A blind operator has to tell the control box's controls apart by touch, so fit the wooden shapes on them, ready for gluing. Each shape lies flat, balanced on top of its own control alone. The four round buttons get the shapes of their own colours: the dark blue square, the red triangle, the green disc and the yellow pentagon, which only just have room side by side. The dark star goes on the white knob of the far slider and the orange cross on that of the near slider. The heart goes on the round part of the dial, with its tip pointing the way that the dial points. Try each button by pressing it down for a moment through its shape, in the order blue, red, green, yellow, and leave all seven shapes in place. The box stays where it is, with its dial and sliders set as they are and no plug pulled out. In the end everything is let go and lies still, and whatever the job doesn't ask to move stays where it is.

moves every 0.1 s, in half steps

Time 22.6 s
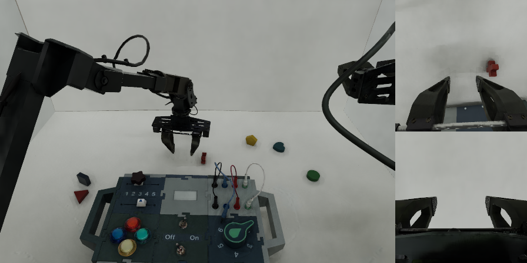C539 R571550362482523596402500481067 L490632391499600499599501487046

L515506521
L507506516
L505508512
L507498512
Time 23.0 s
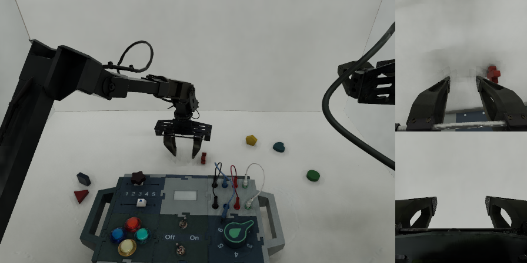C539 R571550362482523596402500481067 L491636392499600498599501486046

L505494512
L505496512
L503502512
L505502512
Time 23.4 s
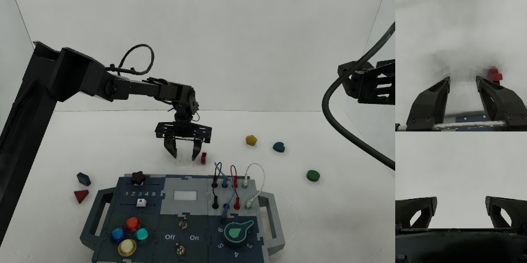C539 R571550362482523596402500481067 L491638392499600499599501486046

L505496512
L505492510
L505486512
L503484510
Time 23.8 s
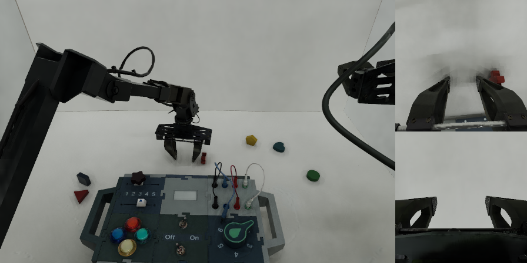C539 R571550362482523596402500481067 L491639392499600499599501486046

L505484510
L505484512
L505484510
L504486508
L502488506
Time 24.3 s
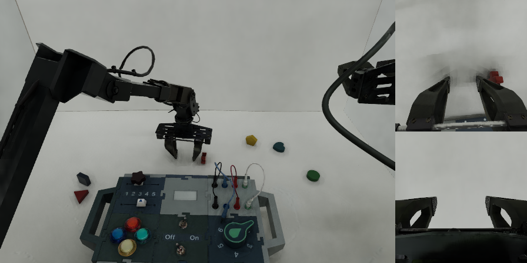C539 R571550362482523596402500481067 L491639392499600499599500485046

L504488504
L502490504
L502492502
L502496500
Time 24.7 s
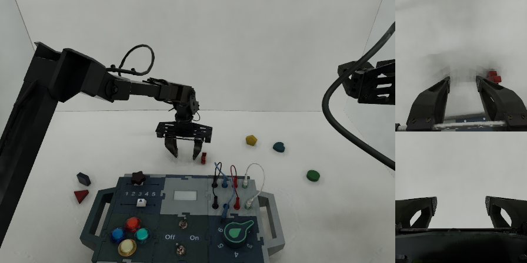C539 R571550362482523596402500481067 L492638393500600500599500485046

hold
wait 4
L510496497
L520492493498498498500
L530490494
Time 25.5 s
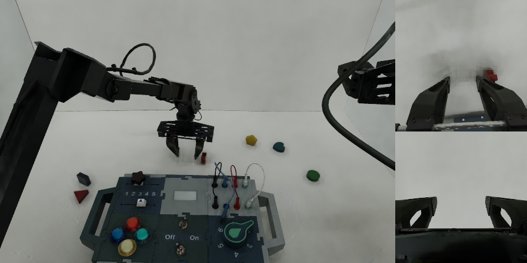C539 R571550362482523596402500481067 L494637393500600500599500485046

L534490494
L532492496
L526496495
L524502495
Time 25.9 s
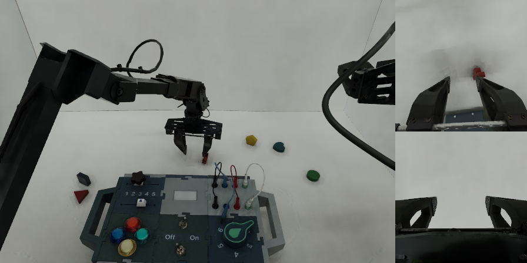C539 R571550362482523596402500481067 L499634392501600501599499485046

L514504497
L510512495
L512512493
L514514493
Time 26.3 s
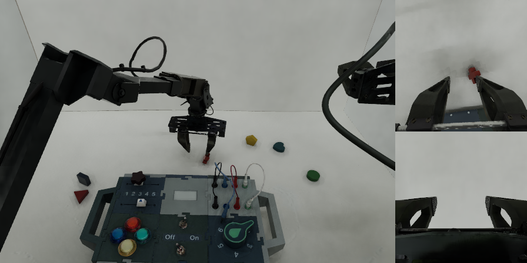C539 R571550362482523596402500481067 L501632392502600502599499485046

L515516491
L510516493
L502520494
L498520494
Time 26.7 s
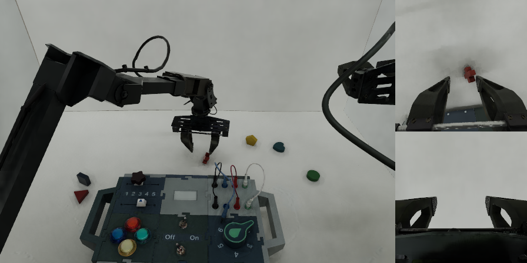C539 R571550362482523596402500481067 L503632392502600502599499484046

L498520494
L496520496
L496520496
L498516496
L498508498
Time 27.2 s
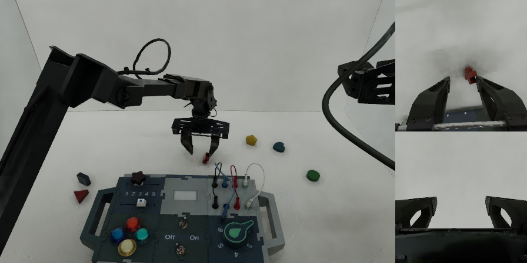C539 R571550362482523596402500481067 L503633392501600501599499485046

L498508498
L498506498
L496504500
hold
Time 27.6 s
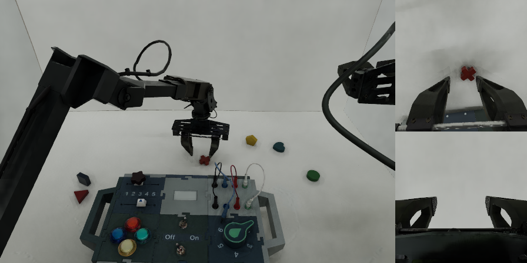C539 R571550362482523596402500481067 L503634391501600500599499485046

hold
hold
L502498500500484500500
L506500500500468500500
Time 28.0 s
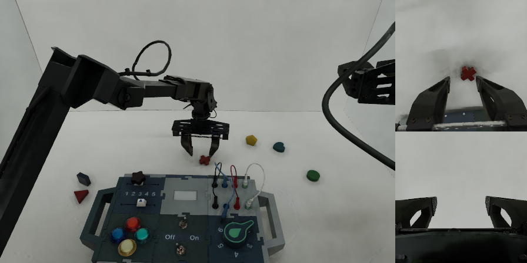C539 R571550362482523596402500481067 L503634391501600500600499492046

L508500500500460500500
L510500501500458500500
L512502497500458500500
L512500499500460500500
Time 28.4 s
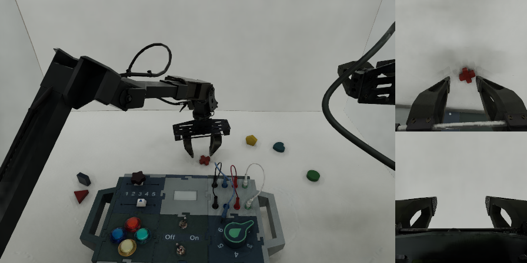C539 R571550362482523596402500481067 L504635391500600500598500520046

L514502497500460500500
L512502497500458500500
L512504497500462500500
L512502499500466500500
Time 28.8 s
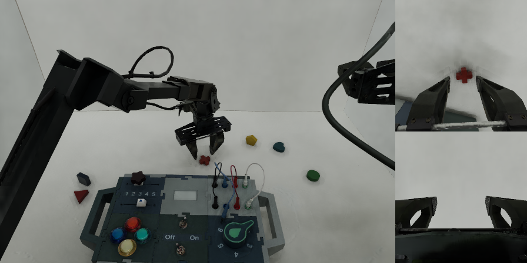C539 R571550362482523596402500481067 L505635391500600500589500546046

L508508498500480500500
L508512498500492500500
L506514498
L504516498
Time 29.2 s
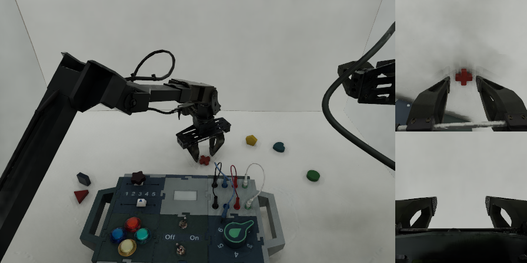C539 R571550362482523596402500481067 L505637391500600500586500552046

L504516498
L504516496
L502510498
L504506496
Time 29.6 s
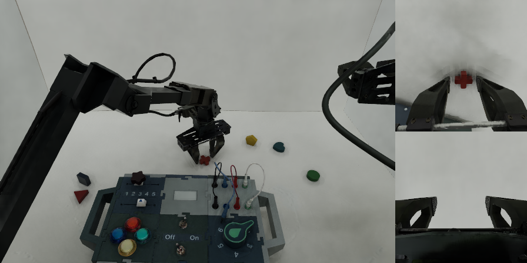C539 R571550362482523596402500481067 L506639391500600500586500552046

L502504496
L504502496
L504502496
L504502496
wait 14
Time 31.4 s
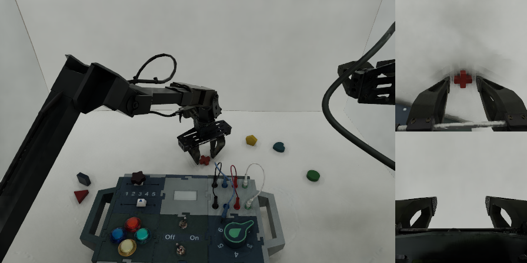C539 R571550362482523596402500481067 L506639391500600500586500551046

L500500500500500500478
L500502498500502500478
L498500500500500500488
L498500500500500500493
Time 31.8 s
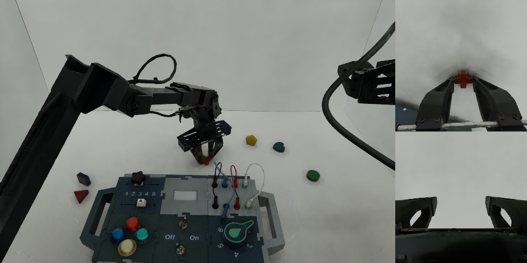C539 R571550362482523596402500481067 L506639391500600500586500551032

L500500500500500500493
L500500500500502500493
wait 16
L502488502500500500469
L502476502
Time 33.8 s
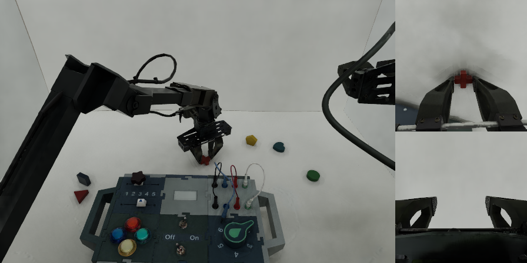C539 R571550362482523596402500481067 L506639391500600499586500551032

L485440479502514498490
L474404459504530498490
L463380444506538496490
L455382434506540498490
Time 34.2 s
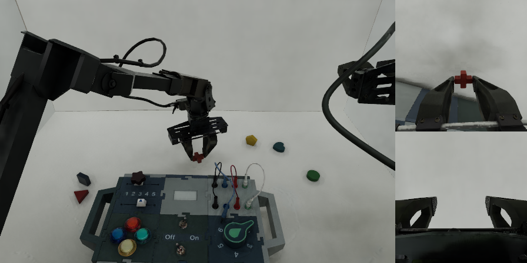C539 R571550362482523596402500481067 L500627382499600498594501534032

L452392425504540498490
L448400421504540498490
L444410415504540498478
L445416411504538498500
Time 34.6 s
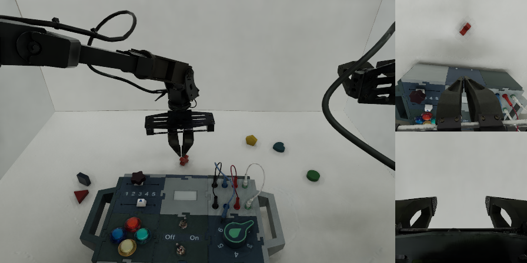C539 R571550362482523596402500481067 L490611367499600499600501508000

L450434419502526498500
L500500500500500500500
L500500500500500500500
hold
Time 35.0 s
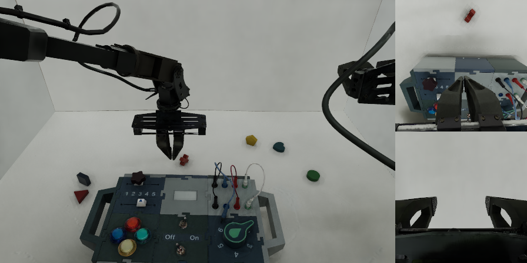C539 R571550362482523596402500481067 L487608361499600499600501502000

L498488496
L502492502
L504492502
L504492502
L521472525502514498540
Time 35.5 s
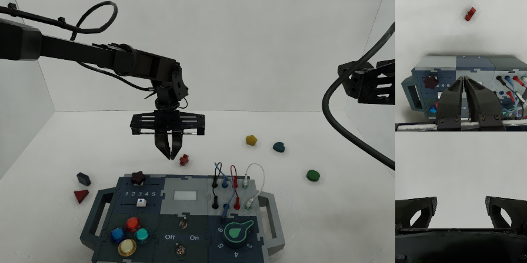C539 R571550362482523596402500481067 L486606361499600499600501500005

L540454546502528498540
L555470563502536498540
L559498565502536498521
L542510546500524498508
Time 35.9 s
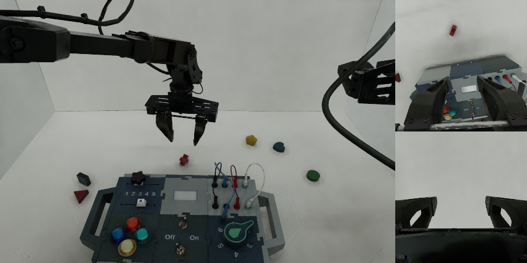C539 R571550362482523596402500481067 L494603370500600500598500479050

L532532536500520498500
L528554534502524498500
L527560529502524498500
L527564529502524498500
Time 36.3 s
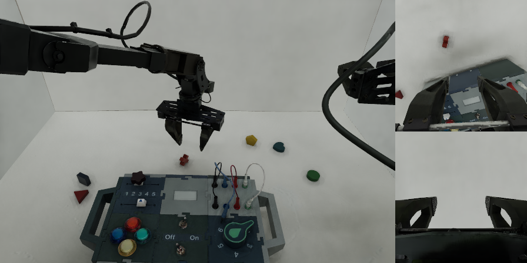C539 R571550362482523596402500481067 L497612374500600499594500465051

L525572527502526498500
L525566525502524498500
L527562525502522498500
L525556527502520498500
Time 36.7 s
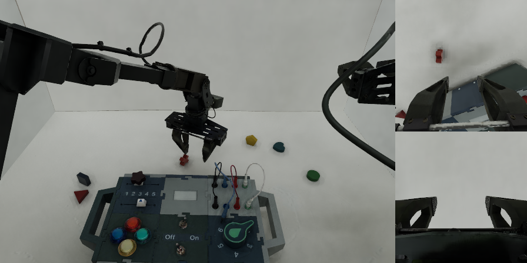C539 R571550362482523596402500481067 L500623378500600499587500451051

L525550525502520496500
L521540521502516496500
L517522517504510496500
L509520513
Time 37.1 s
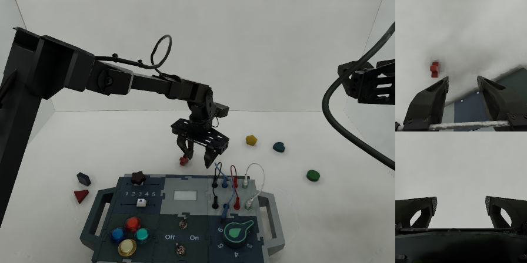C539 R571550362482523596402500481067 L502630380501600500582499443051

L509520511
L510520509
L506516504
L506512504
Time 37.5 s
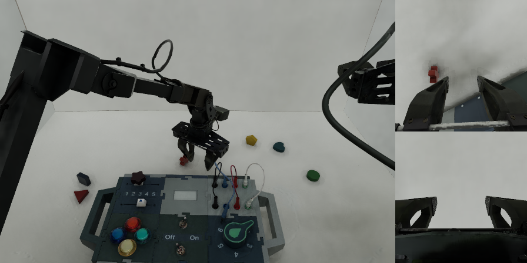C539 R571550362482523596402500481067 L502633380501600500582499443051

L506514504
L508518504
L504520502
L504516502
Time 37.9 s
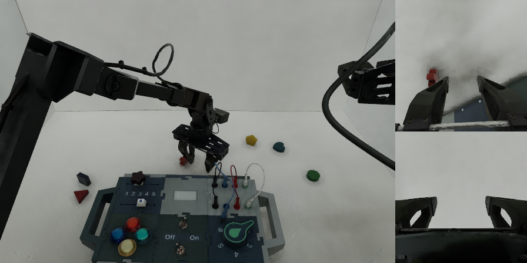C539 R571550362482523596402500481067 L503635381501600501582499443051

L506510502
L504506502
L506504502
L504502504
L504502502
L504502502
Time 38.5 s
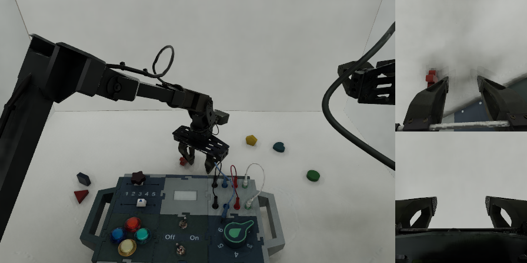C539 R571550362482523596402500481067 L503636381501600501582499443051

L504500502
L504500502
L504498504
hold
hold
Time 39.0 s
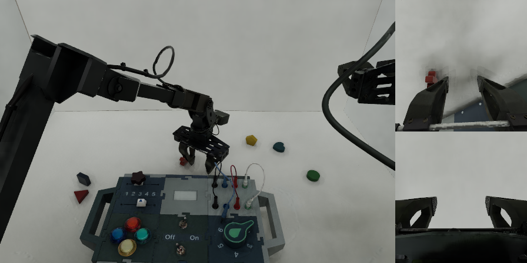C539 R571550362482523596402500481067 L503637381502600501582499443051

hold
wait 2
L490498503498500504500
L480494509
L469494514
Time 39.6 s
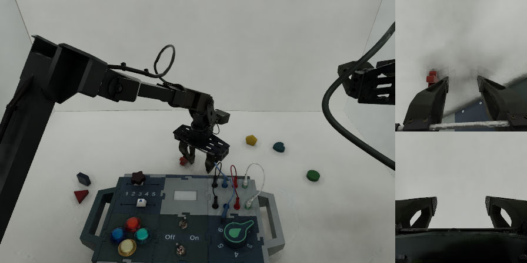C539 R571550362482523596402500481067 L503636381501600500582499442051

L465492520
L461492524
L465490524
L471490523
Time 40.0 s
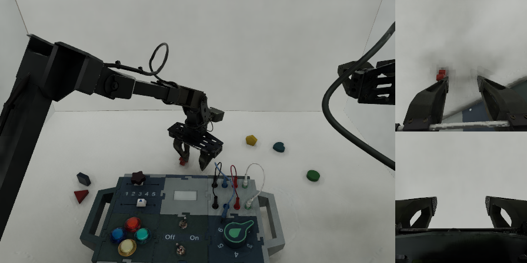C539 R571550362482523596402500481067 L499636383500600500581500442051

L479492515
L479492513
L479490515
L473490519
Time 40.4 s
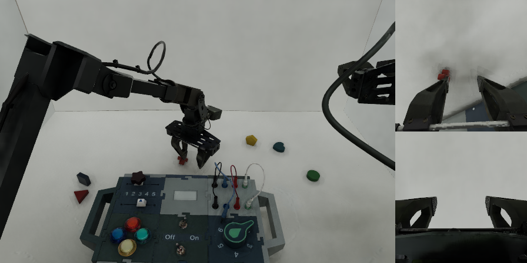C539 R571550362482523596402500481067 L497635385500600499581500441051

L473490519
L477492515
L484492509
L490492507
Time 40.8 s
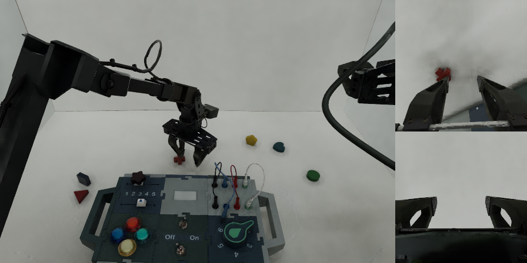C539 R571550362482523596402500481067 L495635386500600499581500442051

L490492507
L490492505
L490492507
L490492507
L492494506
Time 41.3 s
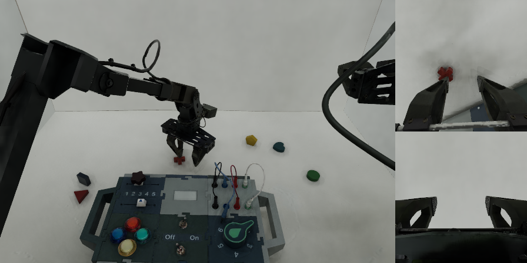C539 R571550362482523596402500481067 L494635386500600499582500442051

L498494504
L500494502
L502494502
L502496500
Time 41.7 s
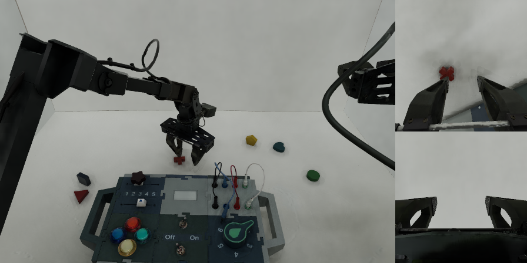C539 R571550362482523596402500481067 L494635387500600499582500443051

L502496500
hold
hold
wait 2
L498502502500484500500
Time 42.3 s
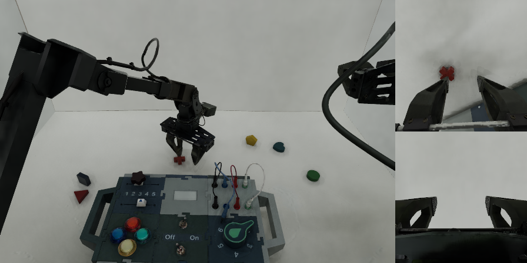C539 R571550362482523596402500481067 L494634387500600500582500443051

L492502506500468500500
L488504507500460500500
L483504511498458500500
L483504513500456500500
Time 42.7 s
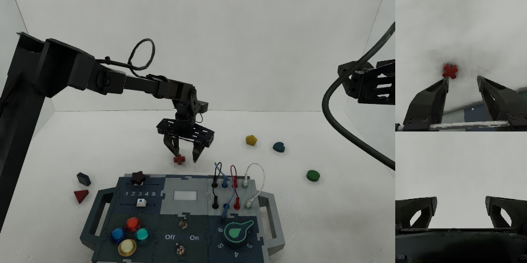C539 R571550362482523596402500481067 L492634388500600500593500464051

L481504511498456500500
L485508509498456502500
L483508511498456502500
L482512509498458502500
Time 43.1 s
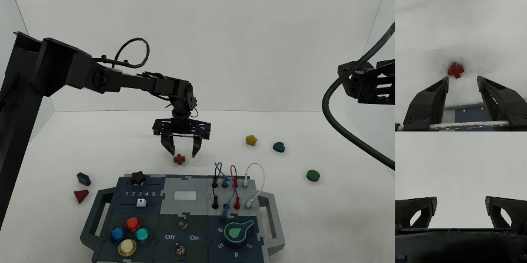C539 R571550362482523596402500481067 L491633390501600500599500487051

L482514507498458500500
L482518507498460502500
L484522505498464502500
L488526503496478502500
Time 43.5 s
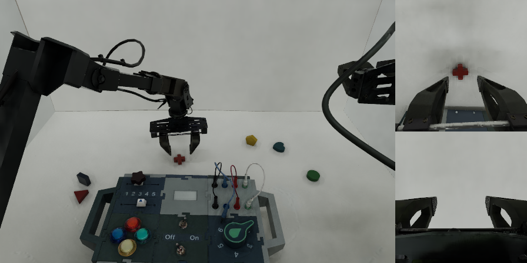C539 R571550362482523596402500481067 L489633391501600501599499512051

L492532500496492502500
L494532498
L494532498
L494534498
